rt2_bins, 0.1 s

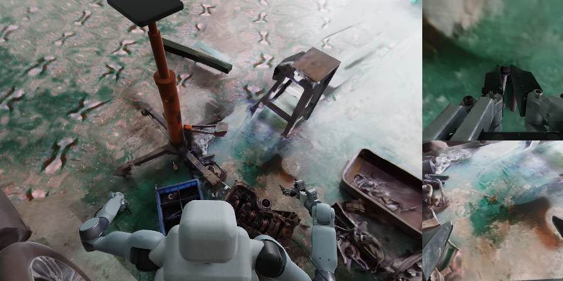R 428 -456 396, 76 29 -58, 38 -93 3, 101. L 337 611 21, 10 14 -98, 80 -60 0, 12. Camera -86 -3 1631, 54 1 -84, 3 -100 1

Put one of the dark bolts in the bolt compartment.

0 128 128 128 128 128 128 0 127 127 142 128 128 128 255
